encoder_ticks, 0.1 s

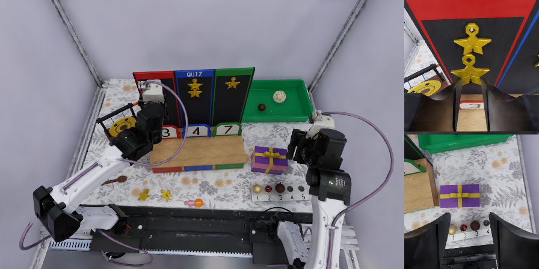R joints -9 49 70 -57 -2 -1, 226 -331 305, 82 -8 -57, -10 -99 0, 58. L joints -40 74 70 -12 -45 -9, 365 156 339, 98 11 -18, 11 -99 -4, 30. Camera -148 -20 999, 51 1 -86, 4 -100 1
1948,2602,2849,1396,2024,2034,58,1590,2887,2842,1915,1531,1942,30

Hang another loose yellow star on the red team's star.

1948,2602,2849,1396,2024,2034,59,1602,2899,2838,1930,1559,1966,18
